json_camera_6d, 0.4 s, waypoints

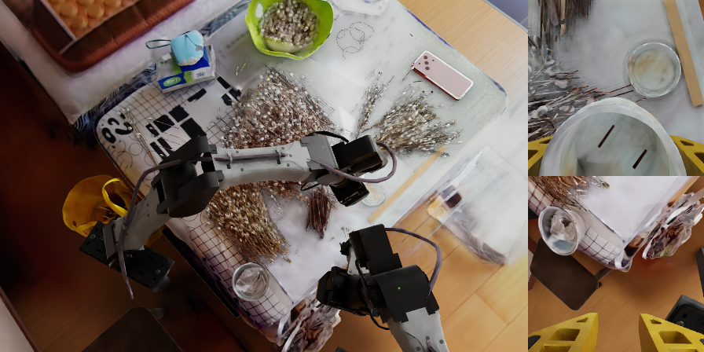R 130 225 891, -37 28 89, 91 32 27, 25. L 195 8 1075, 39 14 91, 46 83 -32, 62. Camera 1088, 0 -37 -93
{"right": {"position": [0.130, 0.225, 0.891], "rotation": [0.205, -0.905, 0.372, 0.908, 0.318, 0.273], "gripper": 0.025}, "left": {"position": [0.195, 0.008, 1.075], "rotation": [0.801, -0.541, -0.258, 0.458, 0.830, -0.318], "gripper": 0.062}}

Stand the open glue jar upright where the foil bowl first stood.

{"right": {"position": [0.130, 0.225, 0.891], "rotation": [0.205, -0.906, 0.371, 0.908, 0.318, 0.274], "gripper": 0.026}, "left": {"position": [0.197, -0.009, 1.035], "rotation": [0.780, -0.551, -0.298, 0.458, 0.826, -0.327], "gripper": 0.051}}
